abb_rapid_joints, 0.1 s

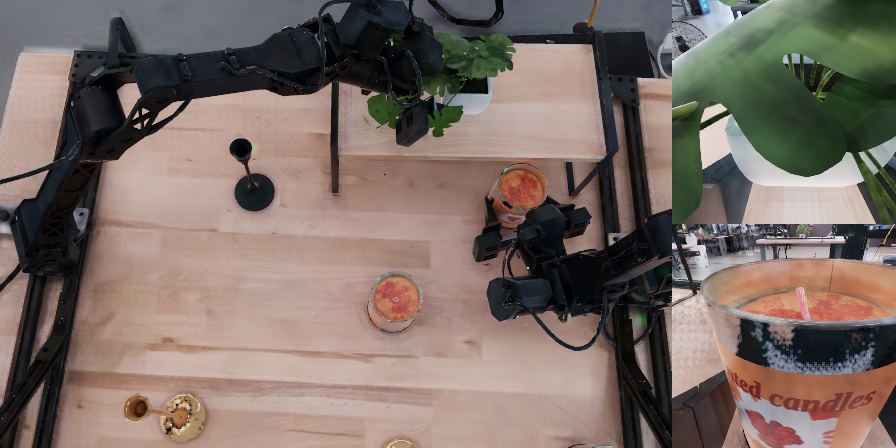R joints 13 96 10 17 74 69, 127 -260 44, 92 30 -25, 31 -95 0, 76. L joints 26 129 109 -9 20 12, 221 -140 198, 5 -89 -45, -100 -5 0, 57. Camera -263 0 999, 33 2 -94, 5 -100 0
T_ROB_R: MoveAbsJ [13.1,96.1,9.9,17.0,74.1,68.8], vmax, fine, tool0;
T_ROB_R: g_MoveTo 75.7;
T_ROB_L: MoveAbsJ [26.1,128.9,108.7,-8.8,19.7,11.9], vmax, fine, tool0;
T_ROB_L: g_MoveTo 57.4;

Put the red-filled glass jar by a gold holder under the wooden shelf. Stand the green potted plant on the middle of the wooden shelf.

T_ROB_R: MoveAbsJ [4.0,101.2,10.9,27.4,73.4,61.9], vmax, fine, tool0;
T_ROB_R: g_MoveTo 63.4;
T_ROB_L: MoveAbsJ [27.2,133.7,116.1,-11.6,21.9,13.1], vmax, fine, tool0;
T_ROB_L: g_MoveTo 44.9;
